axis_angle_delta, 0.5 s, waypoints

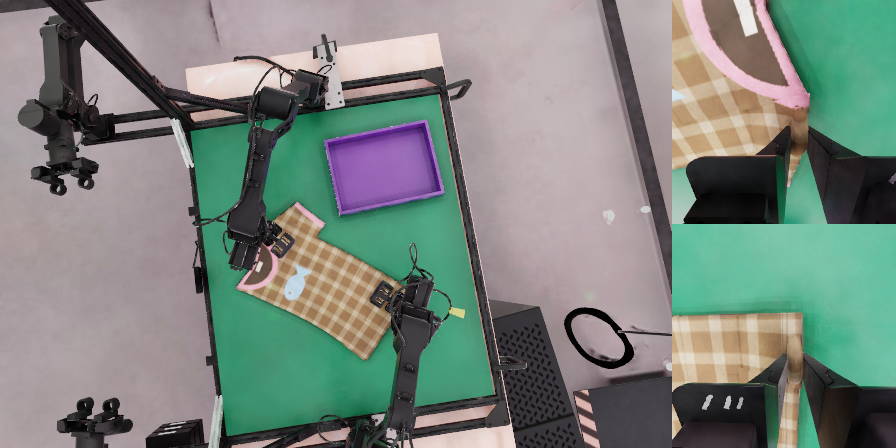R 151 -148 49, 9 17 -98, 75 -67 -5, 12. L -174 100 49, 1 3 -100, -67 74 1, 13. Camera 5 -56 1214, 0 12 -99, 99 -15 -1

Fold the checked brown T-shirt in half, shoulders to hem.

right position: 0.4 -0.8 2.7; rotation: 0.60 0.70 -0.39 4.3; gripper: 0.0
left position: 1.1 0.2 2.7; rotation: -0.41 -0.14 -0.90 2.6; gripper: 0.0
